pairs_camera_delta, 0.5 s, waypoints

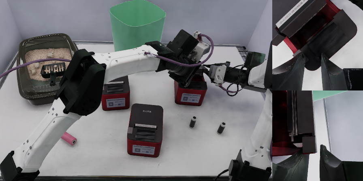R 273 -89 912, -83 -27 50, 15 -95 -26, 18. L 183 -38 856, 53 12 84, 67 55 -50, 23. Camera 699, 2 -69 -72

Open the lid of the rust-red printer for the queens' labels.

R: position x=+4 y=-22 z=+1 rotation rx=-21.3 ry=-8.9 rz=+10.7 grip=-1 | L: position x=-10 y=+24 z=+14 rotation rx=-2.7 ry=-2.5 rz=+2.4 grip=+1
